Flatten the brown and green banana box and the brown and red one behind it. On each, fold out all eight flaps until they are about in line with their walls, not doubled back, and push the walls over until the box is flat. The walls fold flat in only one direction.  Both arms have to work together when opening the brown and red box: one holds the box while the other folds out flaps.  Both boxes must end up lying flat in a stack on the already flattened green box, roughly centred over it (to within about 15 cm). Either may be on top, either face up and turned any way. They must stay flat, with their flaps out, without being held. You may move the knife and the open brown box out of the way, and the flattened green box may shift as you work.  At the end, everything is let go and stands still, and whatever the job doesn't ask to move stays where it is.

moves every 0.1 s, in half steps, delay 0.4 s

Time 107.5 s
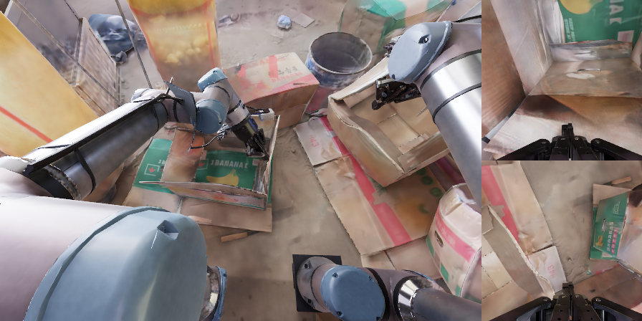C565 R593614344486598515401485506000 L522657322554576463529525592000

L470468508501502510500
L465484509499502514500
L464498510500502516500
L461512510500502521500
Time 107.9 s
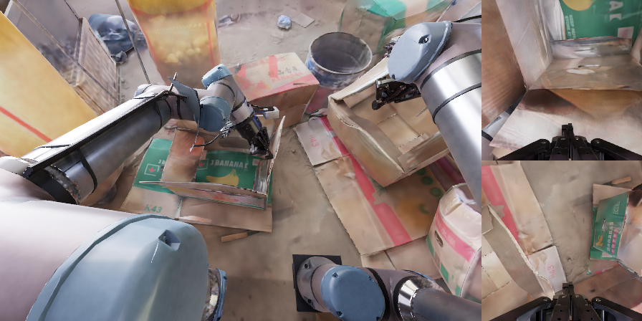C565 R593614344486598515401485506000 L523654322552577462529526592000

L461522510501502523500
L461528510500502524500
L468526509499502520500
L468526509500502518500
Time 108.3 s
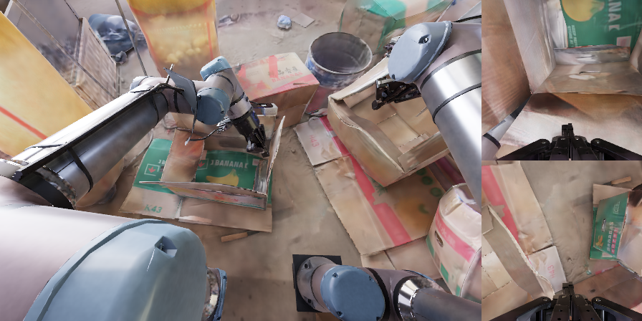C565 R593614344486598515401485506000 L519652323547580461529528592000

L468526509502502517500
L465528509503502519500
L463530509504502520500
L460530509503502521500
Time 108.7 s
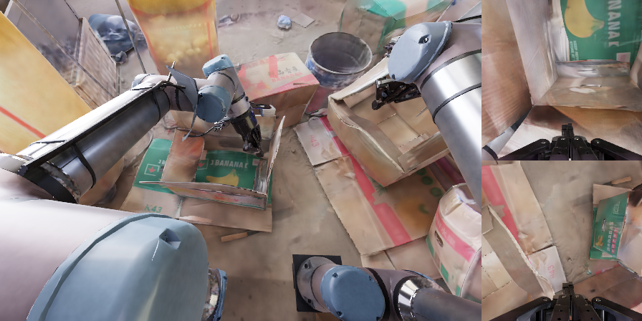C565 R593614344486598515401485506000 L514656324539583461527530591000

L461530507503502521500
L460530506506500519500
L458530507509500519500
L458530507512500516500
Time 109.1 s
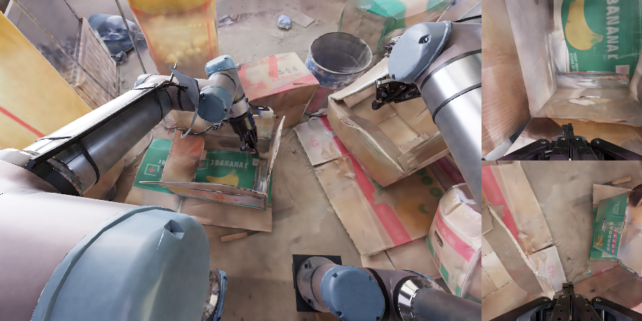C565 R593614344486598515401485506000 L510659326532587462525531592000

L458530507513500518500
L458528507514498517500
L460526509514498517500
L460526509514498517500
